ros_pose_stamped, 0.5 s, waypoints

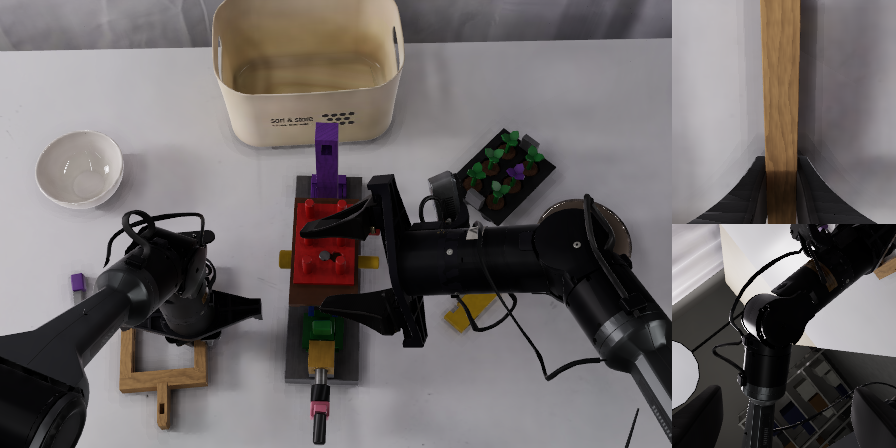R 297 -6 290, 15 92 -37, -63 -20 -75, 71. L 331 154 15, -1 0 -100, 6 -100 0, 14. Camera -3 -4 968, 45 -1 -89, -3 -100 0
right_pose: {position: {x: 0.2968, y: -0.0063, z: 0.2900}, orientation: {x: -0.763, y: 0.322, z: 0.130, w: 0.545}}
right_gripper: {position: 0.0714}
left_pose: {position: {x: 0.3311, y: 0.1541, z: 0.0153}, orientation: {x: -1.000, y: -0.028, z: 0.006, w: 0.002}}
left_gripper: {position: 0.0139}

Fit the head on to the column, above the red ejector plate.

right_pose: {position: {x: 0.2969, y: -0.0062, z: 0.2904}, orientation: {x: -0.763, y: 0.322, z: 0.129, w: 0.545}}
right_gripper: {position: 0.0462}
left_pose: {position: {x: 0.3201, y: 0.1548, z: 0.0646}, orientation: {x: -0.995, y: 0.060, z: -0.081, w: 0.000}}
left_gripper: {position: 0.0000}
